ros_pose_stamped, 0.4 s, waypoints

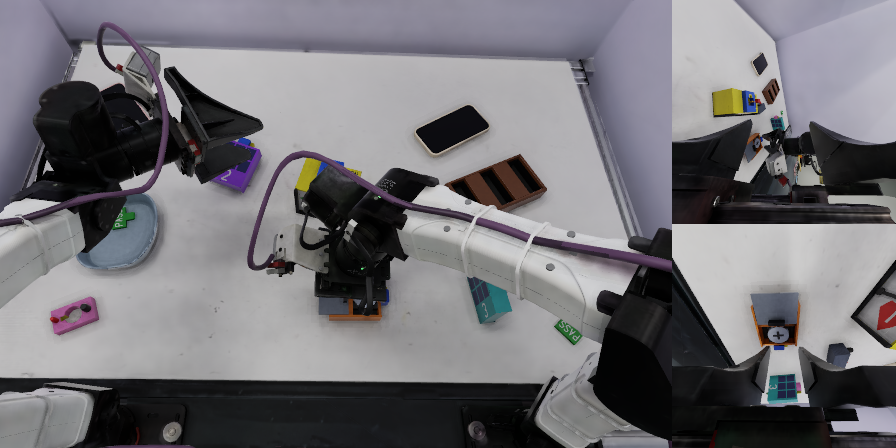R 211 -55 67, 1 18 -98, 100 -1 1, 48. L 355 118 227, 58 -80 -16, -17 -31 93, 95. Camera -2 8 698, 44 -3 -90, 0 -100 3
right_pose: {position: {x: 0.2112, y: -0.0551, z: 0.0673}, orientation: {x: -0.709, y: -0.700, z: -0.067, w: 0.059}}
right_gripper: {position: 0.0477}
left_pose: {position: {x: 0.3553, y: 0.1177, z: 0.2265}, orientation: {x: 0.754, y: 0.115, z: 0.298, w: 0.575}}
left_gripper: {position: 0.0948}

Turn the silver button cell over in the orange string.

right_pose: {position: {x: 0.2073, y: -0.0537, z: 0.0559}, orientation: {x: -0.703, y: -0.705, z: -0.071, w: 0.062}}
right_gripper: {position: 0.0484}
left_pose: {position: {x: 0.3552, y: 0.1177, z: 0.2266}, orientation: {x: 0.754, y: 0.115, z: 0.298, w: 0.574}}
